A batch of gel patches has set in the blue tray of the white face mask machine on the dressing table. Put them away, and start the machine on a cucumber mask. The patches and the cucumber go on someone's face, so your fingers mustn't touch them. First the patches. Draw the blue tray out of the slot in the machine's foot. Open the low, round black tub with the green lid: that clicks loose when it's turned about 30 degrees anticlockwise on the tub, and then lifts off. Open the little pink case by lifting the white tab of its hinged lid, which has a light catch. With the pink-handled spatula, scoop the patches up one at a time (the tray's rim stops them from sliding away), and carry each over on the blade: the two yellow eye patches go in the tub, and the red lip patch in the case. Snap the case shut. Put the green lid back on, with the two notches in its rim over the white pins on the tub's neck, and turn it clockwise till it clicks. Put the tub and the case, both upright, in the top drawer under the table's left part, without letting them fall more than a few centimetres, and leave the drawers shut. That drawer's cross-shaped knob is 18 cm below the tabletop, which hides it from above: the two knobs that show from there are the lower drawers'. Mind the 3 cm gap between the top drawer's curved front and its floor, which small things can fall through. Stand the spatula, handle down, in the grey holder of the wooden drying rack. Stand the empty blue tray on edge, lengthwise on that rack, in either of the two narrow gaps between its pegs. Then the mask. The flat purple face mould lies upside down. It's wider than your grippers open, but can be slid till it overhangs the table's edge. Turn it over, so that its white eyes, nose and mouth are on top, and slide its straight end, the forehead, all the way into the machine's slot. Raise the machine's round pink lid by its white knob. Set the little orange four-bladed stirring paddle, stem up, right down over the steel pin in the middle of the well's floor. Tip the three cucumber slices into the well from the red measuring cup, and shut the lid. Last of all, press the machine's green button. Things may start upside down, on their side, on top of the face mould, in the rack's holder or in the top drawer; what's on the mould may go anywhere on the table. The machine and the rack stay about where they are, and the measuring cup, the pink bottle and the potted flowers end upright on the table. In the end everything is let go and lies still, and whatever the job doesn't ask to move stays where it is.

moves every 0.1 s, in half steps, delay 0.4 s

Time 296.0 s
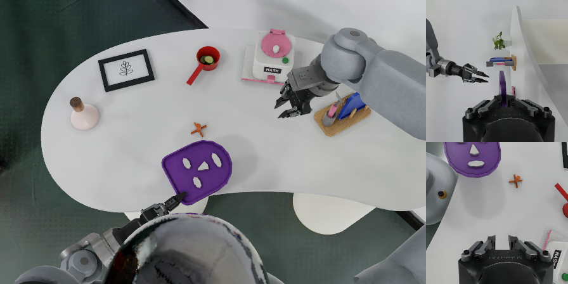C568 R543750371468594508469482593023e619652299 L487763324581498558501600501009e397718203

R496518482494500497500 L543516507500512500491
R498516484496500497500 L541520509
R494516481494498499500 L552524510500504500491e511524537
R493520477492498499500 L558524509e511526543
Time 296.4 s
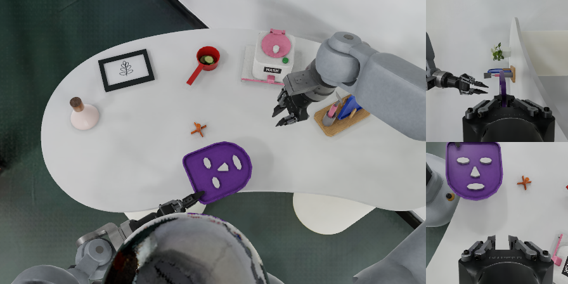C568 R542753366469595502468488594023e618653300 L498766325586498550501600501009e396724212

R496516480494500499500 L539520507
R498514484496500499500e498514502 L529524504
R496512484496500499500e498514502 L523524505
R496512486496500499500 L517522506e507512521
